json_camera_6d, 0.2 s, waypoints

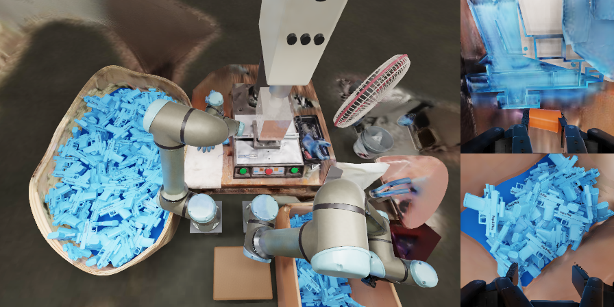R 614 531 919, -2 46 89, 65 -67 36, 67. L -77 -189 1296, -1 27 96, -100 -3 -1, 33. Camera 1082, 2 -46 -89
{"right": {"position": [0.614, 0.531, 0.919], "rotation": [-0.761, -0.583, 0.285, 0.648, -0.670, 0.361], "gripper": 0.067}, "left": {"position": [-0.077, -0.189, 1.296], "rotation": [-0.022, 0.963, -0.268, -1.000, -0.026, -0.008], "gripper": 0.033}}

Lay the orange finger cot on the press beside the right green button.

{"right": {"position": [0.614, 0.531, 0.919], "rotation": [-0.762, -0.582, 0.285, 0.648, -0.670, 0.362], "gripper": 0.067}, "left": {"position": [-0.076, -0.202, 1.271], "rotation": [-0.036, 0.963, -0.268, -0.999, -0.038, -0.003], "gripper": 0.000}}
